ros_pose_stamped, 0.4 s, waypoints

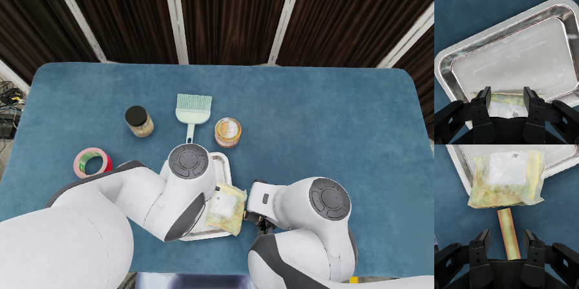R 332 -124 89, 4 17 -98, 98 -22 0, 46. L 370 43 70, -1 -3 -100, 98 -22 0, 46. Camera 230 -2 849, 36 2 -93, 7 -100 1
right_pose: {position: {x: 0.3318, y: -0.1237, z: 0.0891}, orientation: {x: -0.778, y: -0.623, z: -0.068, w: 0.054}}
right_gripper: {position: 0.0462}
left_pose: {position: {x: 0.3701, y: 0.0431, z: 0.0698}, orientation: {x: 0.780, y: 0.625, z: -0.012, w: 0.009}}
left_gripper: {position: 0.0461}

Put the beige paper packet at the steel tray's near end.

right_pose: {position: {x: 0.3319, y: -0.1237, z: 0.0893}, orientation: {x: -0.778, y: -0.622, z: -0.068, w: 0.054}}
left_pose: {position: {x: 0.3748, y: 0.0346, z: 0.0326}, orientation: {x: 0.775, y: 0.632, z: -0.009, w: 0.006}}
left_gripper: {position: 0.0460}
